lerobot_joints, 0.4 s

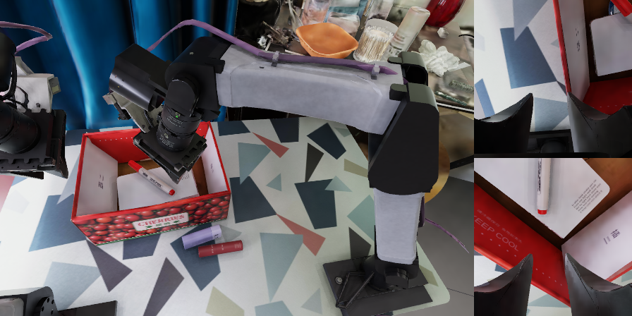R joints 61 119 111 -62 4 11, 225 76 147, 23 26 -94, 75 -66 0, 34. L joints -5 65 61 -60 0 0, 231 293 176, 43 -3 -90, -7 -100 0, 36. Camera -82 58 569, 60 -19 -78, -18 -98 10
{"right_j1.pos": 60.6, "right_j2.pos": 118.6, "right_j3.pos": 110.6, "right_j4.pos": -62.3, "right_j5.pos": 4.2, "right_j6.pos": 10.8, "right_grip.pos": 39, "left_j1.pos": -4.5, "left_j2.pos": 65.5, "left_j3.pos": 60.8, "left_j4.pos": -59.9, "left_j5.pos": -0.4, "left_j6.pos": -0.4, "left_grip.pos": 42}

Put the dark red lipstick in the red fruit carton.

{"right_j1.pos": 62.4, "right_j2.pos": 79.3, "right_j3.pos": 64.5, "right_j4.pos": -45.0, "right_j5.pos": -9.3, "right_j6.pos": -15.7, "right_grip.pos": 50, "left_j1.pos": -4.5, "left_j2.pos": 65.5, "left_j3.pos": 60.8, "left_j4.pos": -59.9, "left_j5.pos": -0.4, "left_j6.pos": -0.4, "left_grip.pos": 41}
